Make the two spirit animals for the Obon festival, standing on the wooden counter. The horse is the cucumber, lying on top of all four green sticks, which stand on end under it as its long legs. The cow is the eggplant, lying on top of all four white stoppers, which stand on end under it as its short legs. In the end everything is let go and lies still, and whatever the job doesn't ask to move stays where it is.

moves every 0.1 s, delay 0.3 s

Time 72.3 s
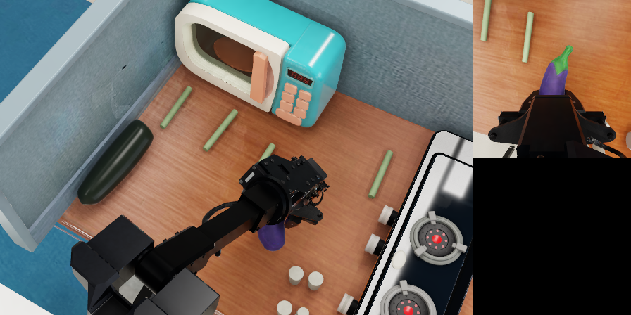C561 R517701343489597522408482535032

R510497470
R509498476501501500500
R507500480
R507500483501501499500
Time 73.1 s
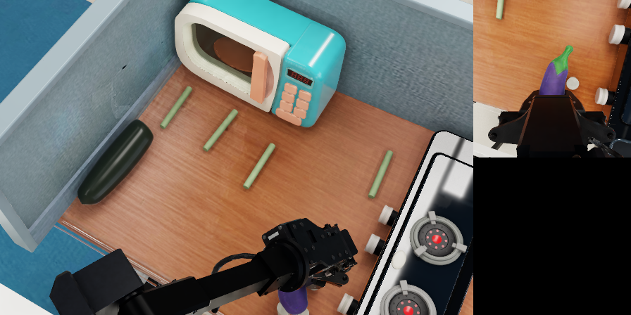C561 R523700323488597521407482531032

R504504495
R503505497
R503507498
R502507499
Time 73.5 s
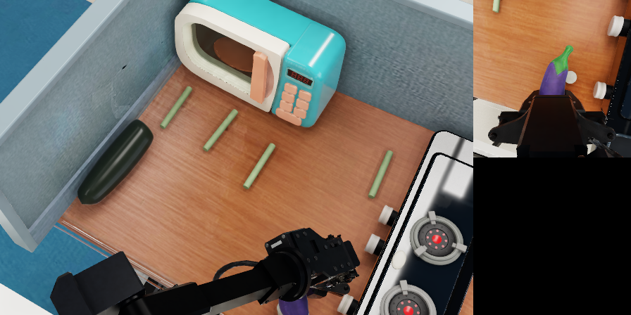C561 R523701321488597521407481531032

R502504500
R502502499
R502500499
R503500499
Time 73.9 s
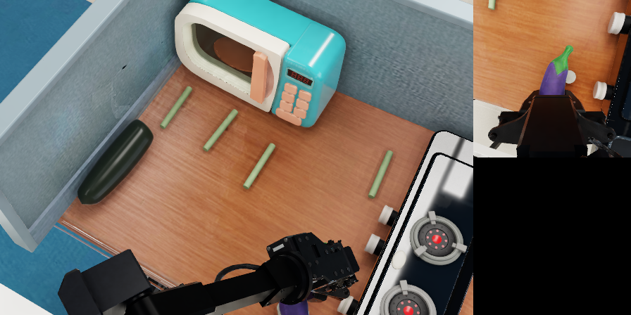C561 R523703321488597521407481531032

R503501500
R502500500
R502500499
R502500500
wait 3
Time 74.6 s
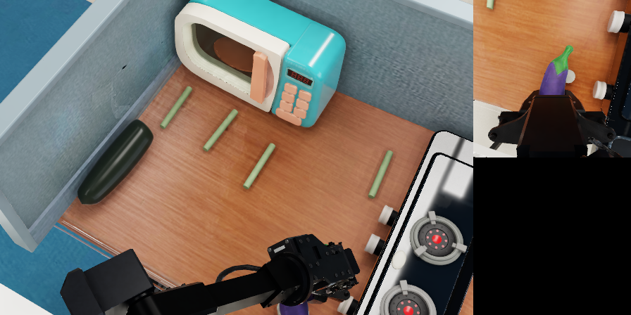C561 R523704320488597521407481532032

R501501500
R501503501
R501503501
R499504499
R499503499
R500503500
R500503500
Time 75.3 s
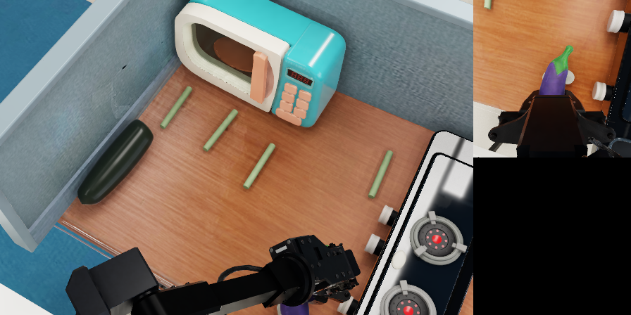C561 R524705321488597521407482532032

R499503499
R500502499499500501515
R499501499499500501515
R500500499499500500509
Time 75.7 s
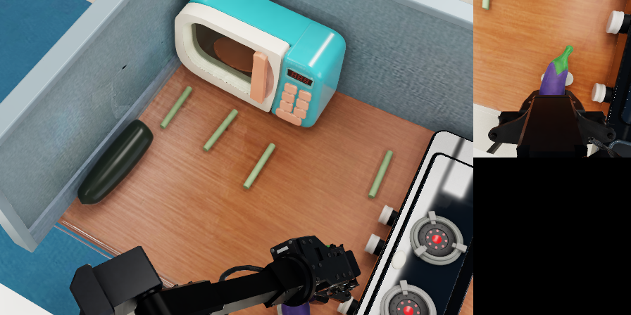C561 R524705321488597521407482532032

R499501499
hold
hold
hold
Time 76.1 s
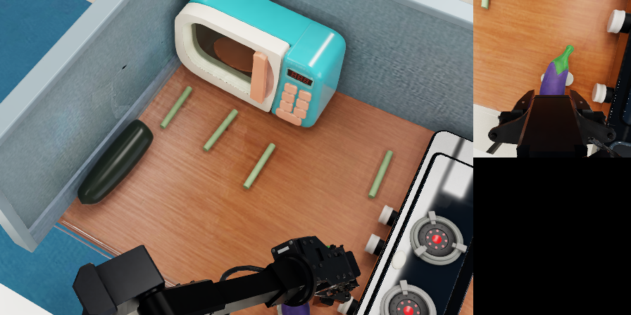C561 R524706321488597521407482532046

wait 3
R503491501500501500500
R506481500501501498500
R503478504
R501476510501500497500
R497480520502501495482
R493483530504502494482
R489490535504501494491
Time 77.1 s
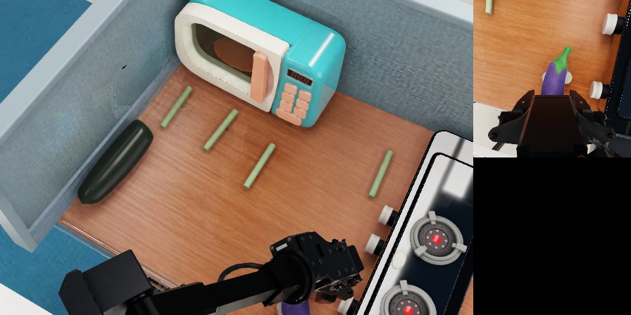C561 R525701321489597521408482535046

R487496536503502495500
R487498534502501495500
R487500534502501495500
R487501536503502495500
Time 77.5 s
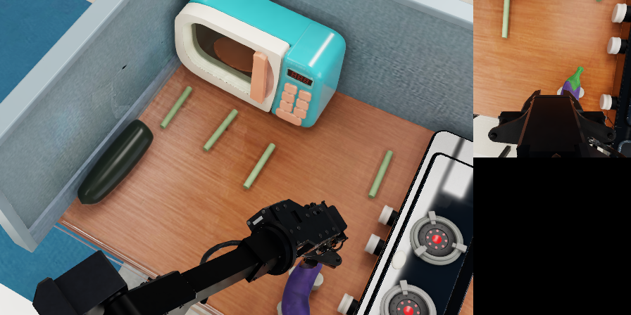C561 R522697329494597524409485539029

R487501533503501495500
R486505533503501495500
R486510534504502494500
R487511530503501495500
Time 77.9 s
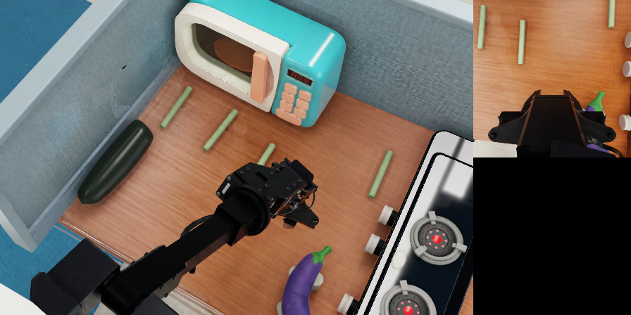C561 R517696344503596527411491544029

R489512524502501497500
R492512520502501497500
R493511516501500497500
R494509514501500498500
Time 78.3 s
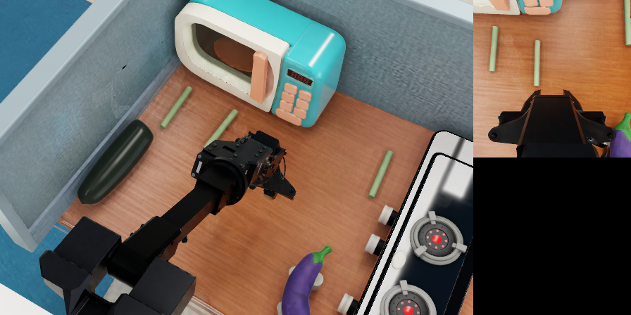C561 R513700355511595530413495549029

R496505509
R497504507
R497505507501500499500
R497506506
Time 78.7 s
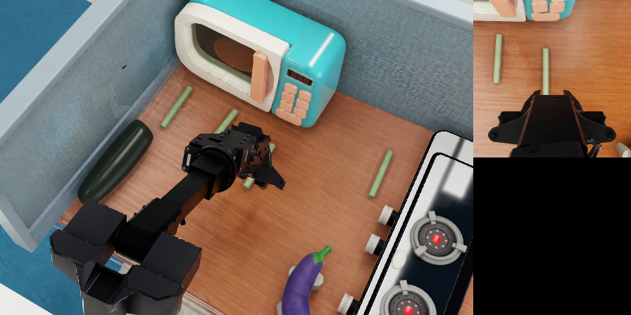C561 R511704360515594530414497551029

R496506506501499498500
R498504505
R498505505
R499506505
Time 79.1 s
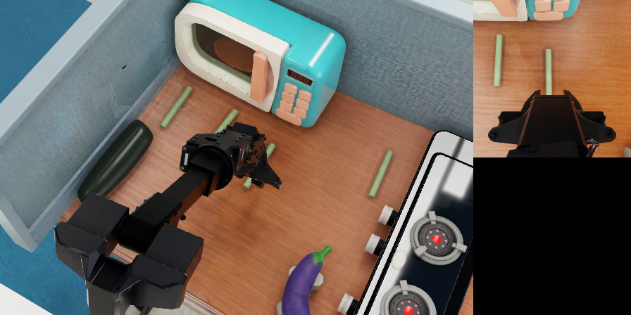C561 R510706362516594530414498552029

R500503504
R499500503
R499499503
R499499503
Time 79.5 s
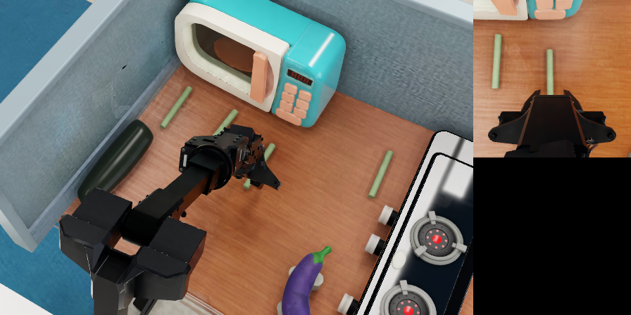C561 R510709363516594530414499551029

R499499503
R499499503
R500499502
R500499502
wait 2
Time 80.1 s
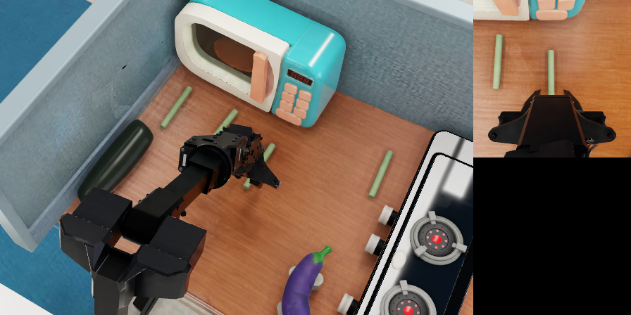C561 R510709363517594531414499551029

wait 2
R501505497
R502508495499501501500
R501509493
R501508495
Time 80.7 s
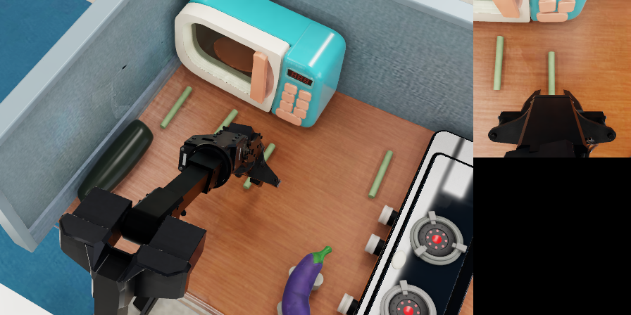C561 R510708364517593532414498551029

R501509497
R502509496
R501509496
R501509497
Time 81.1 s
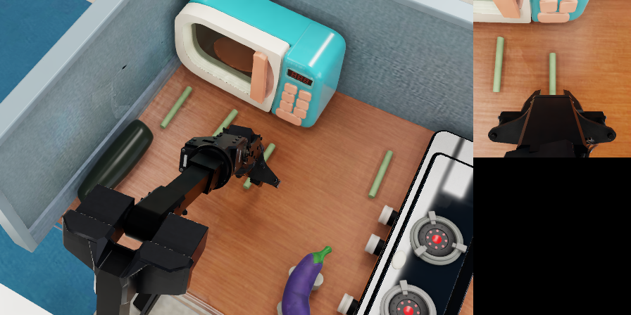C561 R510710364517593533414498550029

R502508496
R502505496499502500478
R501502496499502500478
R501502496499501501490
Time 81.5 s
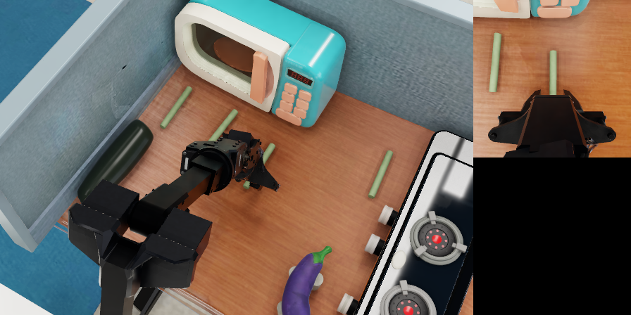C561 R510713364517593533413498550029

R501502496
R501502496
R501501497
R501501497
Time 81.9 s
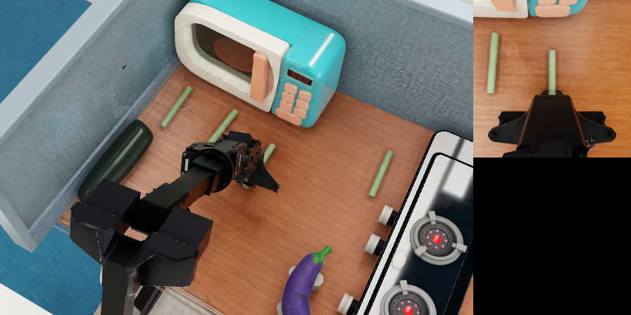C561 R510713364517593532414498551009

R501501498
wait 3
R500491502
R501481504501501501500
R500480502499503505500
R500481501498504508500
R500485501496506511500
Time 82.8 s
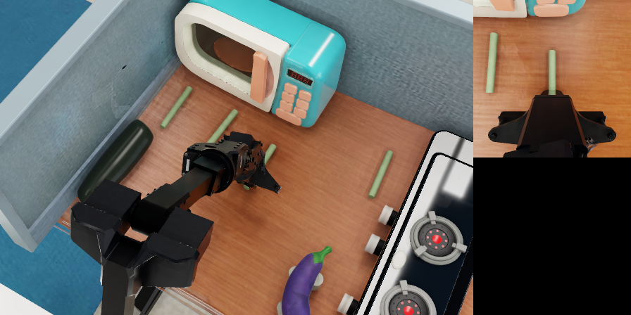C561 R510713363516593531414498551009

R498489499493508513500
R498490499493509513500
R499489498494509513500
R499489498494509513500
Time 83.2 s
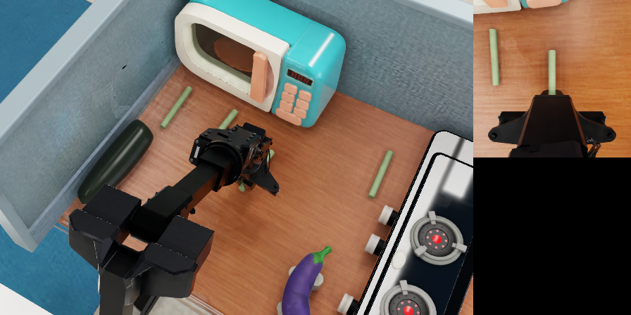C561 R509709361504597522419490558009

R499489498493509514500
R498488499493509514500
R498489499493509513500
R498490498493508513500
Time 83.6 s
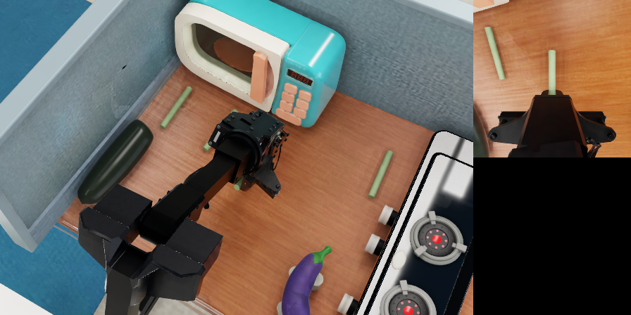C561 R507705358486598512430482569009

R498490497493508514500
R498491496493509514500
R498493495493509513500
R497493494493508513500
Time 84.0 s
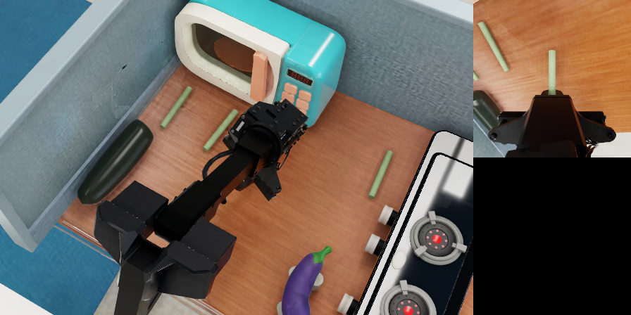C561 R505702356467594503444478579009

R497493494493508514500
R497494494493509514500
R497494494493509513500
R495494492492508514500
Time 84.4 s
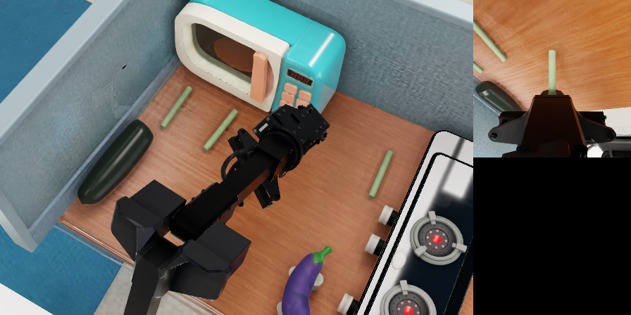C561 R503699352448585498459477588009

R494496490491508515500
R494496491491508515500
R496495492491508514500
R495494492492508514500
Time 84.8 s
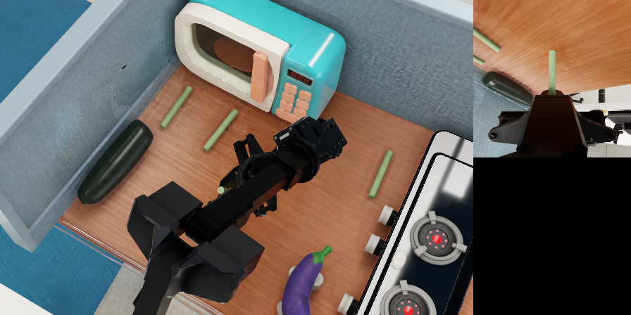C561 R500697349431573498475480595009

R495494492492508514500
R496494492492508514500
R496494492492508514500
R495497493494506512500
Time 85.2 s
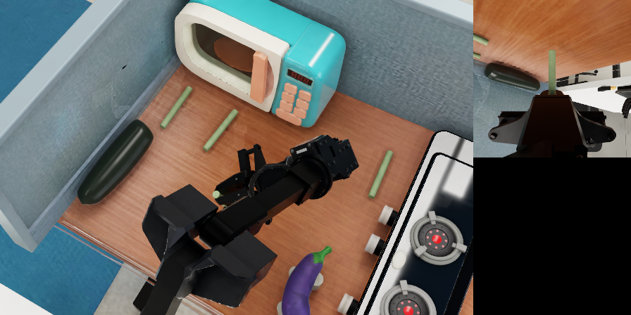C561 R498695346418557499490487599009

R494500495496504510500
R495504498497503506500
R497505500498502502500
R498504501
